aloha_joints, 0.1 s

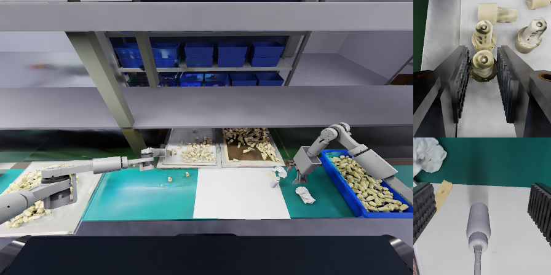R joints -85 59 91 -104 50 101 114, 429 -462 121, -1 -1 -100, -100 -1 1, 68. L joints 46 81 -24 -67 -13 55 -80, 635 267 48, 57 -1 -82, -2 -100 0, 20. Torso joints 190. Base. Camera 59 1 818, 69 0 -73, 0 -100 0
[0.809, 1.420, -0.425, -1.169, -0.234, 0.959, -1.401, 0.25, -1.486, 1.028, 1.593, -1.822, 0.879, 1.761, 1.986, 0.85, 0.190, 0.000, 0.000, 0.000]

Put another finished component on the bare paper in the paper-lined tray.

[0.816, 1.433, -0.432, -1.146, -0.225, 0.943, -1.395, 0.19, -1.486, 1.028, 1.593, -1.822, 0.879, 1.761, 1.986, 0.87, 0.190, 0.000, 0.000, 0.000]
